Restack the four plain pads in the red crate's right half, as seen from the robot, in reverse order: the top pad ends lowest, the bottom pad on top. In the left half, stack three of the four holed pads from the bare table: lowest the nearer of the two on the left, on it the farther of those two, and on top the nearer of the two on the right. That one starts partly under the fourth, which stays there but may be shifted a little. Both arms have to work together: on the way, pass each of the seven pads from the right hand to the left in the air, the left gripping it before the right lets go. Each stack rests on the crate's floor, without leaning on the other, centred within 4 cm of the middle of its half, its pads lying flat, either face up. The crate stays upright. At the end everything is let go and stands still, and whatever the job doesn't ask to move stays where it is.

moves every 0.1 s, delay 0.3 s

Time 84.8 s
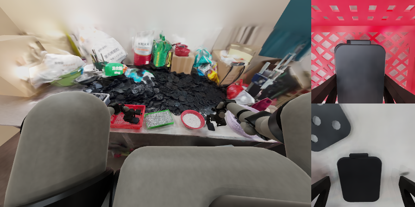C546 R618667345499600500598501479085e593569287 L449665354526596498494500400054e424571277

R499504501
R495504503
R496502505
R498502504
R498502503
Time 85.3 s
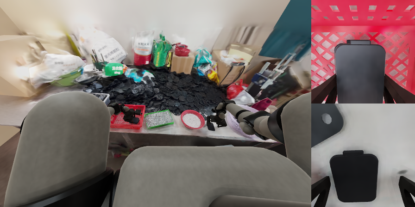C546 R618668343501600498598499479085e592569288 L449665354526596498494500400054e424571277

R498502503
R498502503
R498503503
R499503503
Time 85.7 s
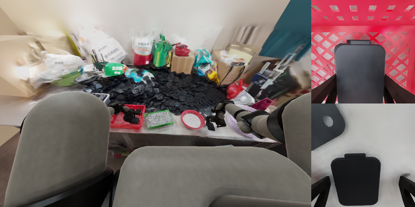C546 R618669343501600498598499479085e591569289 L449665354526596498494500400054e424571277

R499503504
R500500500500500500500
R500500500
hold
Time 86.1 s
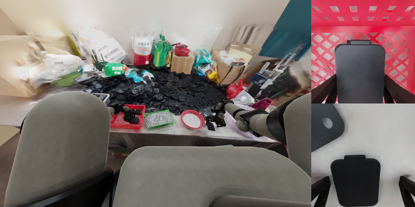C546 R618669344500600498598499479085e590569290 L449665354526596498494500400054e424571277

hold
hold
R499501502
R499501503
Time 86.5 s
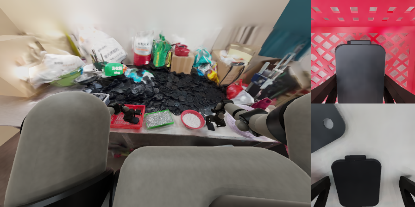C546 R618670344500600498598500479085e589569290 L449665354526596498494500400054e424571277

R500500500
hold
hold
hold
hold
